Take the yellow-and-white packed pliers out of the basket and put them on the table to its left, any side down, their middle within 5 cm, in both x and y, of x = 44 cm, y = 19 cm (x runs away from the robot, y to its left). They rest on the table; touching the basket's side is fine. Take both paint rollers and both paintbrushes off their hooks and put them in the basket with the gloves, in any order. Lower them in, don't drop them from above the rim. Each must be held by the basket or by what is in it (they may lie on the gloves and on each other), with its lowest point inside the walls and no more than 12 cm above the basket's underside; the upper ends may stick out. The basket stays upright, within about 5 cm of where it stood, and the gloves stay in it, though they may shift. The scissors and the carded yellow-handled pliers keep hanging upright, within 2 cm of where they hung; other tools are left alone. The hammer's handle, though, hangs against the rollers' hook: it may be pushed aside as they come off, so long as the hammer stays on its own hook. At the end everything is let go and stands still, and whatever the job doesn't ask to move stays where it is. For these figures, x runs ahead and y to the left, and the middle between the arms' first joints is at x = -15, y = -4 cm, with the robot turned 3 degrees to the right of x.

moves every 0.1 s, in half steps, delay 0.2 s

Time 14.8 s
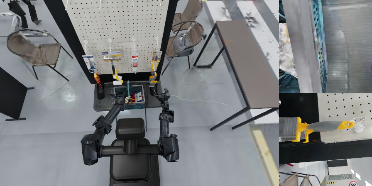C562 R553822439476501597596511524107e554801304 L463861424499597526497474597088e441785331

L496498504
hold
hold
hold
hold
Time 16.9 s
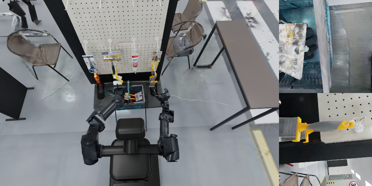C562 R553822439476501597596511524107e554801304 L465840424506597525495475597071e428781335

L498480502
L498490502e486492505
L498496502e488492505
L496494506
L500494504
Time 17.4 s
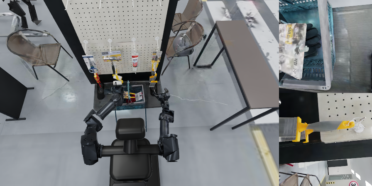C562 R553822439476501597596511524107e554801304 L464835424509596525494475597071e424780335

L498496502
L498496502
L500496502
L500496502
L500496502
L500496502
L500496502
L500496502
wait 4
L480494499500498492490
L460488496501494484490
L416482490503478476490
L391478483503466468490
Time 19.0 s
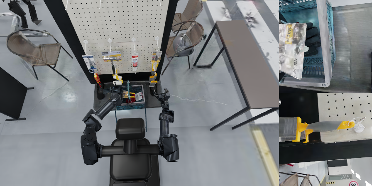C562 R553822439476501597596511524107e554801304 L462833424513596526493474596071e421780334

L385490481501450474490
L395500481497440484490
L415504480497438488490
L415502484498436490490
L423508484497438488490
